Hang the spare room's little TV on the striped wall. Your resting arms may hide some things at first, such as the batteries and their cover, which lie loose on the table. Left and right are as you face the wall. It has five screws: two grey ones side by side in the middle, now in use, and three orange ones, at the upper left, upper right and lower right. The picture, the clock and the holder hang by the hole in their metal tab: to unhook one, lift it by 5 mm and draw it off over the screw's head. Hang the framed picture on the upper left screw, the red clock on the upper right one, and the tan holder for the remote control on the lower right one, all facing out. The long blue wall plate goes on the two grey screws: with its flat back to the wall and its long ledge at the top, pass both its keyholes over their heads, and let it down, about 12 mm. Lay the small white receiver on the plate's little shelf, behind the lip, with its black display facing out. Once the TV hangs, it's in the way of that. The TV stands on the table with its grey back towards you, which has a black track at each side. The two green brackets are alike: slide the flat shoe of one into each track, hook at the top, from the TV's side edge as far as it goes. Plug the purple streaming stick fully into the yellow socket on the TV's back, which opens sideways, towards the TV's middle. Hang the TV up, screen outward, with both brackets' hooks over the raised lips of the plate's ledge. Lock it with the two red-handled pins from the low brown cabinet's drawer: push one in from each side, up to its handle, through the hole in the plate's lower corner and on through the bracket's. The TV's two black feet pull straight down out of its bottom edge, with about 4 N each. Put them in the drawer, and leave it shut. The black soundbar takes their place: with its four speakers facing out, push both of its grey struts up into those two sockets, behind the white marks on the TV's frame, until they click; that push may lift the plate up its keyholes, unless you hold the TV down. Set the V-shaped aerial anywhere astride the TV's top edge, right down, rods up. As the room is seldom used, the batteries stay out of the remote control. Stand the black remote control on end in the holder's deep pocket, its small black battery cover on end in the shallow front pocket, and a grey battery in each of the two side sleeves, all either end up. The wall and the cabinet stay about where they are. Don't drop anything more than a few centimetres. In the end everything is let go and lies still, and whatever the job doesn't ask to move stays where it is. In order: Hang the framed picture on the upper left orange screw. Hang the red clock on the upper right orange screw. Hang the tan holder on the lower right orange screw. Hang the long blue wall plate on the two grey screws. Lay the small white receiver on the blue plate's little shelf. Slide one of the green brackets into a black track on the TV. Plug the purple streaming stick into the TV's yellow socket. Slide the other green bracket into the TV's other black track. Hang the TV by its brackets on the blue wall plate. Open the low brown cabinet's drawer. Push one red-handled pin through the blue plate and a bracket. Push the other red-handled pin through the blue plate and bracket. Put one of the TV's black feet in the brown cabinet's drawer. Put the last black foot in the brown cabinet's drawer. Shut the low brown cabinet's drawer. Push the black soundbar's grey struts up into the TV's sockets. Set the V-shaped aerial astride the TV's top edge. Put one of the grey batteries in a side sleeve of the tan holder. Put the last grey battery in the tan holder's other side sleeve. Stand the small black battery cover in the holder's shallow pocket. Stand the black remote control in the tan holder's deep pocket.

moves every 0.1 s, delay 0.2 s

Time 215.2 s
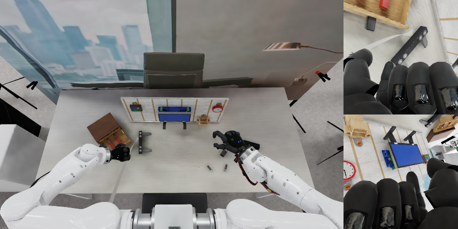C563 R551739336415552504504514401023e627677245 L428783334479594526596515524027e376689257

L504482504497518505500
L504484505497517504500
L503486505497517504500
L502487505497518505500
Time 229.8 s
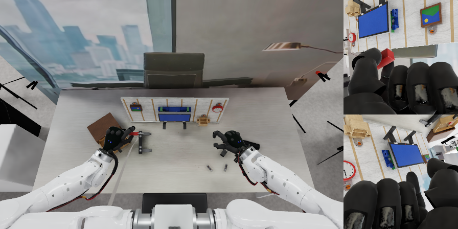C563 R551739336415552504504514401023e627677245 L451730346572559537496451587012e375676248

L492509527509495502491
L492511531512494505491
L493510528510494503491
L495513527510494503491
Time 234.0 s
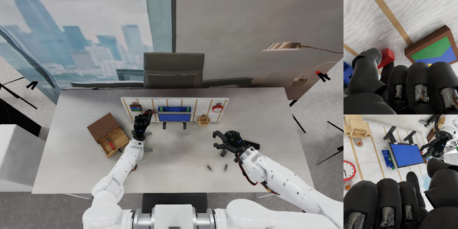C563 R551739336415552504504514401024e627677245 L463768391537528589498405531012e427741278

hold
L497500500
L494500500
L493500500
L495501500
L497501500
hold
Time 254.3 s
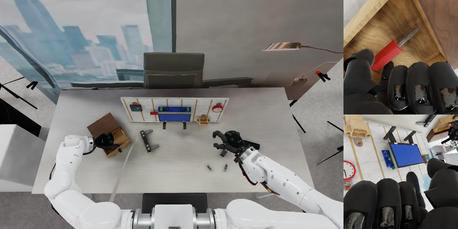C563 R551739336415552504504514401024e627677245 L406804351511598486579500561024e391715276

L500500500500500500491
L500500500500500500491
L500500500500500500491
hold
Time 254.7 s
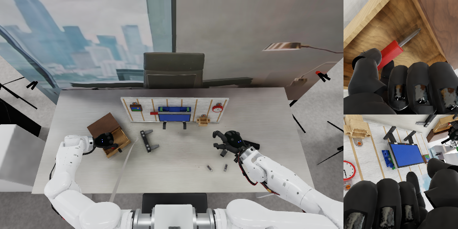C563 R551739336415552504504514401024e627677245 L406804351511598486579500561012e391715276

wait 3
L501488500
L501477500
L509473501501498500491
L518476501501497500491
L529482499500497500491
L532486500500496500491
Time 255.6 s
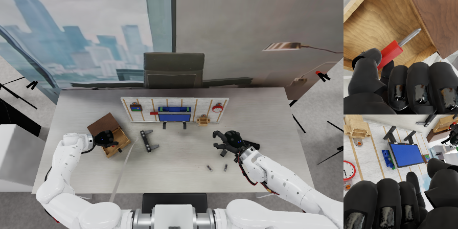C563 R551739336415552504504514401024e627677245 L410795352511598487577500564012e386711271

L533488499500496500491
L533491500500495500491
L535494501500495500491
L537495501500496500491
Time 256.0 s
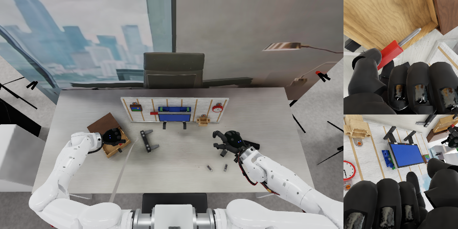C563 R551739336415552504504514401024e627677245 L422790353512598487572500569012e384710266

L524497501e500499501
L525497501500497499491e500500502
L529498502500495501491
L538497502500495500491
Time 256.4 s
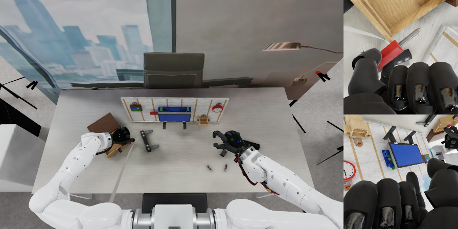C563 R551739336415552504504514401024e627677245 L434789353513598487568501573012e384711265

L527498501500497499491
L526498501501497499491
L530499503501495500491
L540498502500495499491
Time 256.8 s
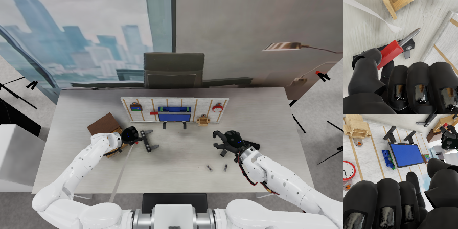C563 R551739336415552504504514401024e627677245 L446789354513598488562501579012e386713266

L526498501500497499491
L526497501500497499491
L530499503500495500491
L541498502500495499491
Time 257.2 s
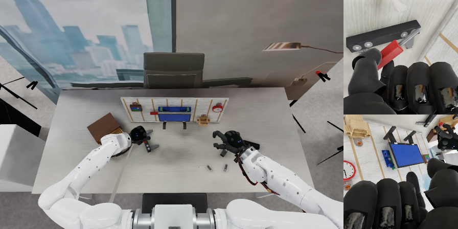C563 R551739336415552504504514401024e627677245 L457789355514598488557502582012e388717267

L527499501500497499491
L527499500500497499491
L530501503500495500491
L541500501500495499491
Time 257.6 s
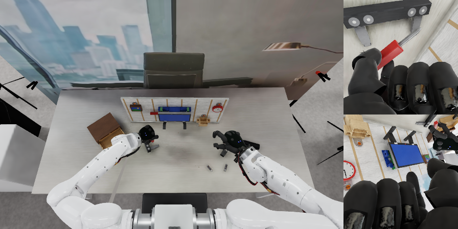C563 R551739336415552504504514401024e627677245 L469788356514598489551502586012e394723270

L527499501500497499491
L527499501500497499491
L530501503500495500491
L540502501500495499491
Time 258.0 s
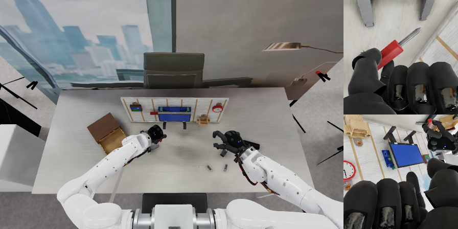C563 R551739336415552504504514401024e627677245 L481789357515598490545502589012e400728273

L526501501500497499491
L525504501500497499491
L528508504500495500491
L537509501499495499491
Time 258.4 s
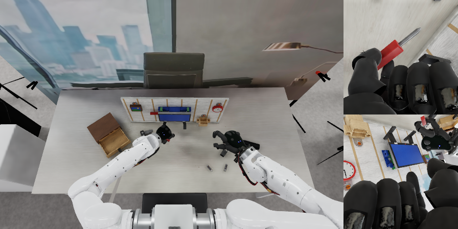C563 R551739336415552504504514401024e627677245 L492790358516598491539502592012e409733277

L524506501499497500491
L517509501500498500491
L513513503500497500491
L515515500
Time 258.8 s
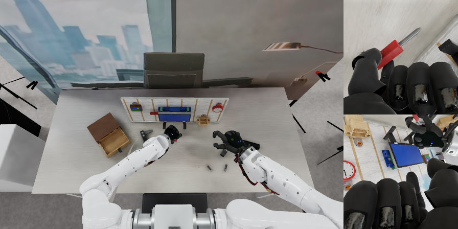C563 R551739336415552504504514401024e627677245 L503793359516598492535502594012e417737279

L511512500500498500491
L506511500
L503510499
L500510500
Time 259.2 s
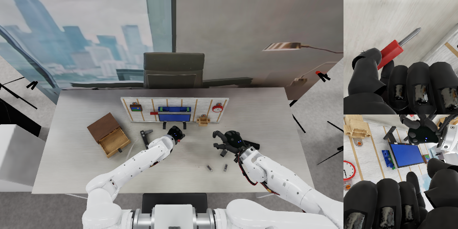C563 R551739336415552504504514401024e627677245 L507798359517598492532502595012e422739280

L500508500
L500508500
L500508500
L500508500
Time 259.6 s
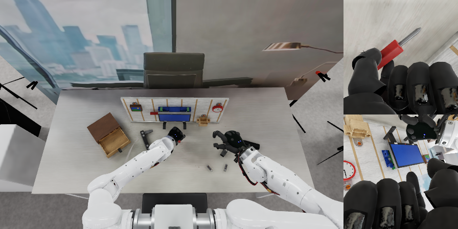C563 R551739336415552504504514401024e627677245 L508801359517598492532502595012e423739279

L500505499
L500502499
hold
hold
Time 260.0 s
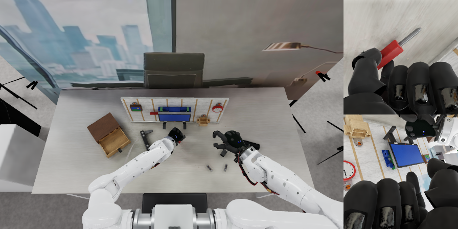C563 R551739336415552504504514401024e627677245 L507803359517598492532502595012e424740279

hold
L500503500503498500491
L500505500506496501491
L502508497505497501491
L503507497503498501491
L501507499
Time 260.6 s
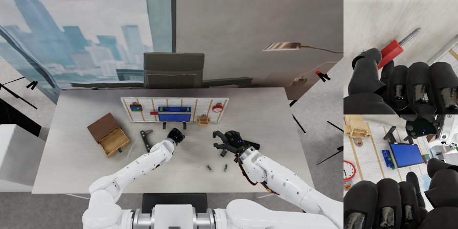C563 R551739336415552504504514401024e627677245 L507804359516599498529497596012e424741278

L500507499
L499504500
hold
hold
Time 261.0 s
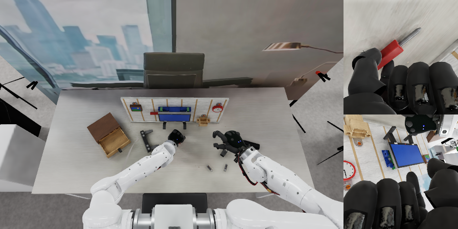C563 R551739336415552504504514401024e627677245 L508807359515599500528495596012e425742277

hold
L500500500
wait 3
L500500500500500500517
L500500500500500500517
L500500500500500500510
hold
hold
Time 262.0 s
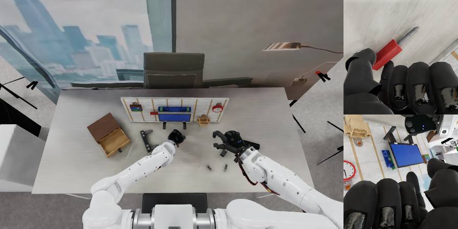C563 R551739336415552504504514401024e627677245 L508807359515599501527495596022e425741277

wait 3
L500493499
L500487499
L499478501
L498472503
L499480504
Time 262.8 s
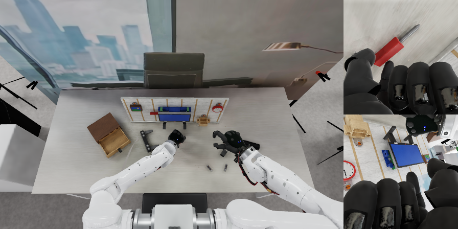C563 R551739336415552504504514401024e627677245 L508803358515599499528497596023e424741277

L499491504
L498498503
L498498503
L498498503
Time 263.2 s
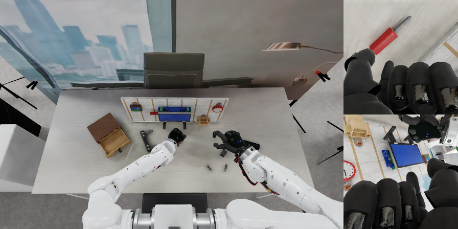C563 R551739336415552504504514401024e627677245 L508799358515599500528496596023e423740278

L499498502
hold
hold
hold
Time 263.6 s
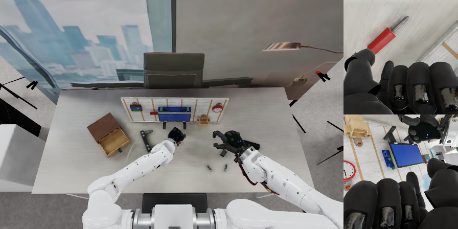C563 R551739336415552504504514401024e627678245 L508798358515599500528496596023e421740277

hold
R494508503500501498500 L490490496500499495500
R488516506499503496500 L480479493500499491500
R488514504498502497500 L480484494500499494500
R484516504497502497500 L481484493500499494500
R482522507497503495500 L479480490499498490500
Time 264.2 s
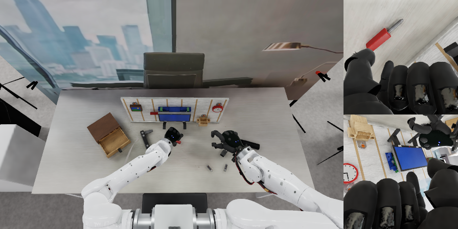C563 R549743338417555506501514401024e627681247 L503793357523597501526493596023e416739274

R477524507497503495500 L473476490499498490500
R483515504498501497500 L482486493499499494500
R482516504498501497500 L483485493500499494500
R482523508498504494500 L479480490499499491500
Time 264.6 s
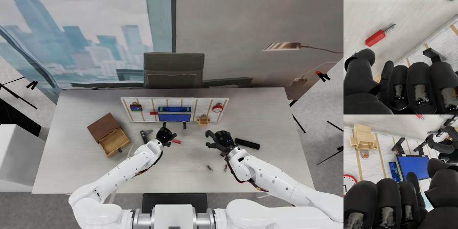C563 R542751341422562508498510401024e626689254 L494784354535594501523491597023e404735267

R477527509497504494500 L473477490500498490500
R482518505498502497500 L481486494500499494500
R482517505498502497500 L482486492499499494500
R482524508497504494500 L479479491499499491500
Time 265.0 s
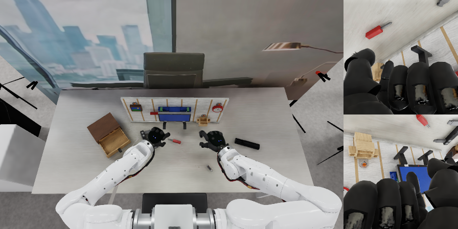C563 R537759344427568510493508401024e624696260 L487776351546589501520489597023e397730261

R476527509497504494500 L473477490500498491500
R482517506498502496500 L481486493500498495500
R482517506498502496500 L482487492499499494500
R481522510498504494500 L479480490499499490500
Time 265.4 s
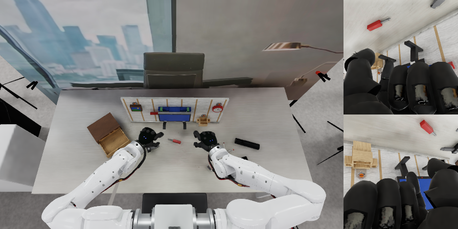C563 R529769347434574511488505401024e619707268 L478768348556583502516487598023e388722254

R475526509497504494500e477531519 L473477491500498491500
R482516506498502497500e483522511 L482487493500499495500
R482518506497502497500 L482487492499499495500
R482524510497504494500 L479481490499499491500
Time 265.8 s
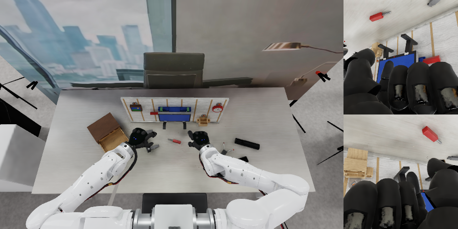C563 R522777351441579513483503401024e612715275 L471759345567575503512485598023e382712248

R475526510497504494500 L474478490500499491500
R481516506499502496500 L482489492499499495500e489463499
R482515506499502496500 L483490492499499496500
R485519508498503495500 L482485491499499493500
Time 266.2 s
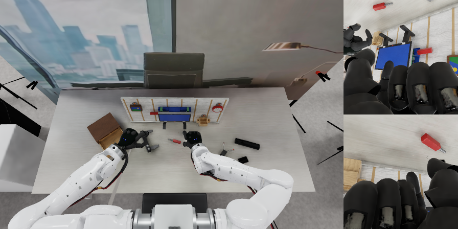C563 R516786354448584513478501402024e603722281 L463751342576565504508484598023e376697246

R482518507498502496500e476517508 L482487491499500495500
R485514506499502497500e479516504 L485491492498500496500
R490511503498502498500 L490495494
R492509502498502498500 L492497494499500498500
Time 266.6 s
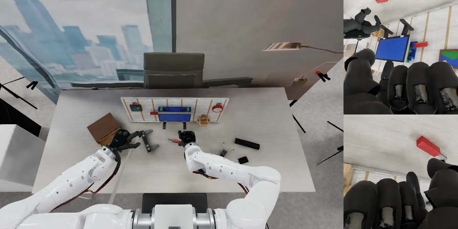C563 R511793357454588513474501403024e595727285 L456743340582557505505484599023e374682248

R494507503 L493496495499500497500
R494507503500501498500 L493497495
R495506503e490509497 L494498496499500498500
R494505502499501499500e491510496 L495497497
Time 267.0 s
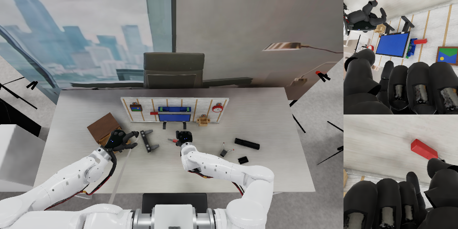C563 R509796358457589513472500404024e591730286 L453741338583555505505485599023e375674250

R495507500498502499500 L494497498499499498500
R495507501 L494497498
R496505501 L496498497500500499500
R498502501 L498500498
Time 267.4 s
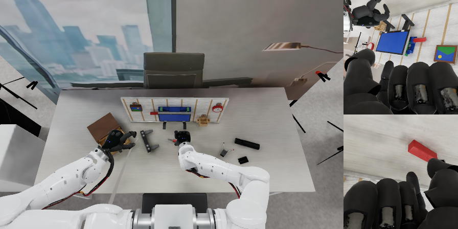C563 R507798359459590513471500404024e587733285 L451739338585552505504485599023e375670251

R499501500e498504496
Re499504496
R500502498
hold
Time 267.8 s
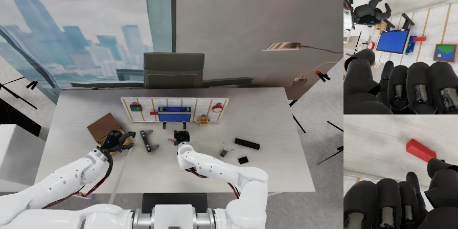C563 R506798360459590513471500404024e586733285 L451739337585552505504484599023e375669251

hold
hold
hold
R501503500
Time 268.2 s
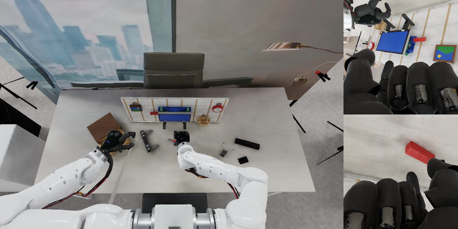C563 R506799359459590512471500404024e586734285 L451739337585552505504484599023e375669251

R501506500
R501506500
R500506500
R500506500
